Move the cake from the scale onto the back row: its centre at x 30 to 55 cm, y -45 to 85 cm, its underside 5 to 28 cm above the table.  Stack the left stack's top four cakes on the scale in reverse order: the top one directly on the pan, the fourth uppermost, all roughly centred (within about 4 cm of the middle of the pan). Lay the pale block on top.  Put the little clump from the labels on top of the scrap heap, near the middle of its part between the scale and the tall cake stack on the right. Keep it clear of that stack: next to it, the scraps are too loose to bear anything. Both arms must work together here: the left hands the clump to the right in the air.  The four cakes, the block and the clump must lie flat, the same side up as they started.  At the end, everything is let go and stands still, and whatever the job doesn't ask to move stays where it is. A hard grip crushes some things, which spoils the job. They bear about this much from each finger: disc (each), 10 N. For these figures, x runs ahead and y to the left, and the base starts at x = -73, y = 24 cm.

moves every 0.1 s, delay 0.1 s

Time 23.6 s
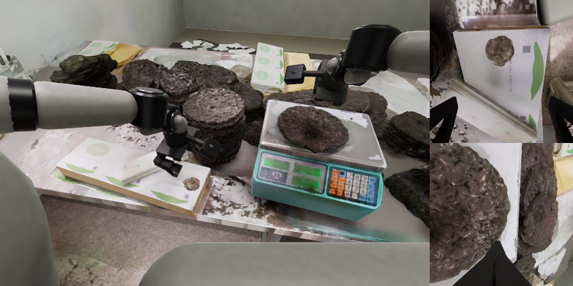C547 R575587376516583553525445580000e606521281 L480621343501600506466506406089e426527282

R503507521501498499500 L506516500497494500500
R504507528503497499500 L506519502497492500500
R508510534503498499500 L507523502496491501500
R505509521 L506517498496494500500
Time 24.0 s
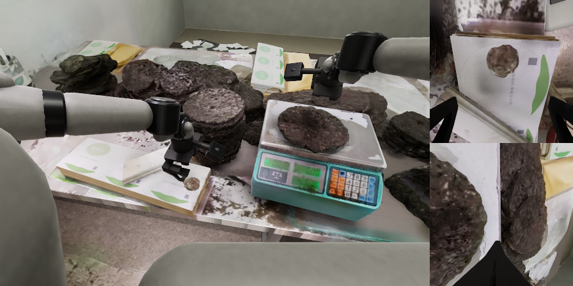C547 R578590387516580557522441577000e604525286 L482628344500600503475503403089e429533287

R502513519501498500500 L505506498498497500500
R502516521502497499500
R505516517
R501517509
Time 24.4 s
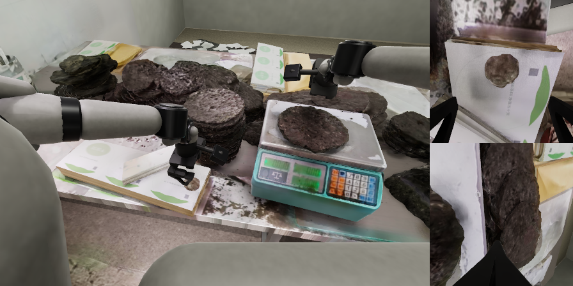C547 R581595396516579559521439576000e601530291 L483631344500600501478501403089e431536289

R497513507 L499499499
R498512506
R499512504
R500509503
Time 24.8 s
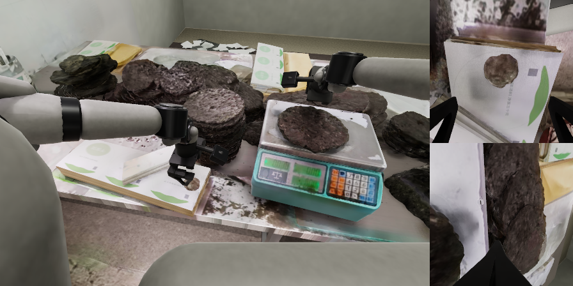C547 R581602398516579559520439577000e599534293 L483631344500600501478501402089e431536289

R499506503
R499504502
R499503502
R499503502
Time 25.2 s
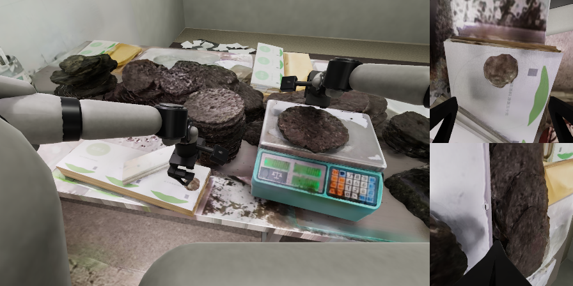C547 R581605399516579559520439577000e599536294 L483631344500600501479501402089e431536289

R500503502
R499503502
R499501502
R499499502
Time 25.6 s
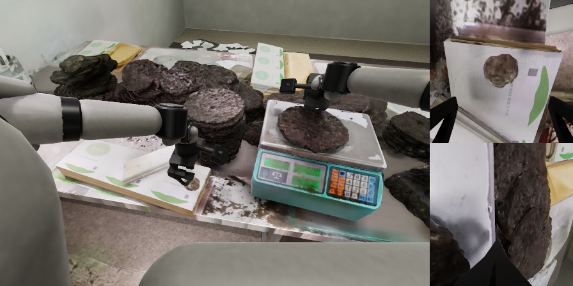C547 R581607399516579559520439577000e598538294 L483631344500600501479500402089e431536289

R499498502
R500497501
R500498501
R499498501
R500498501
hold
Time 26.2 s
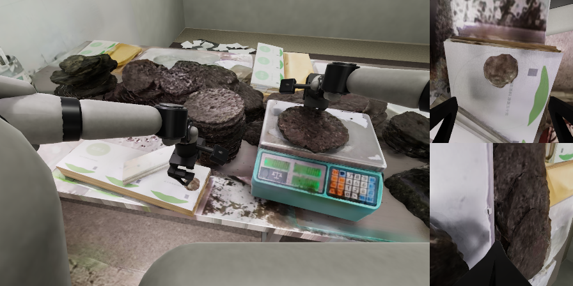C547 R581607400516579559520439577000e598538294 L483631344500600501479500402089e431536289

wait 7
R498498494 L500513500
R497498487 L500528499
R493498484 L501538497
R499500479 L502533497
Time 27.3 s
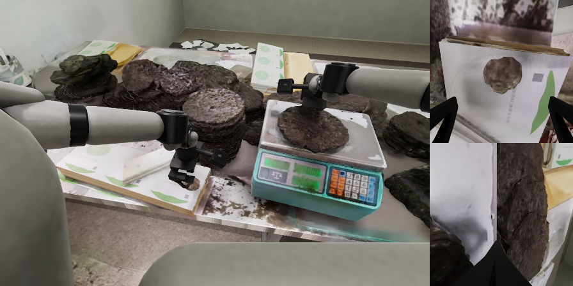C547 R578606398514578560519438576000e599537293 L483638344500600501481501402089e432540290

R498499477 L503527497
R496500475 L501514488
R496499475 L498505479
R498499475 L495500474
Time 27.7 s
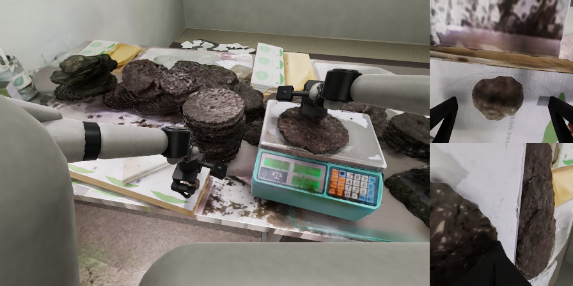C547 R576607389514579560519438576000e603536290 L483647342500600501480501402089e433546291

R497499474 L491500474
R497499474 L491499474
R496500474 L493499474
R499485486 L493499475
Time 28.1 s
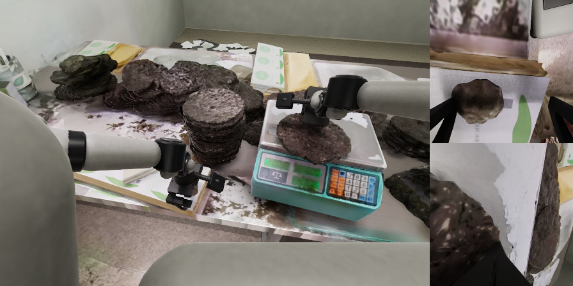C547 R574607380514578560519438576000e606534286 L481647332500600501479501402089e429544287

R502472496 L494499475
R503473501 L495498483
R502470501 L498488496
R501467500 L501478506
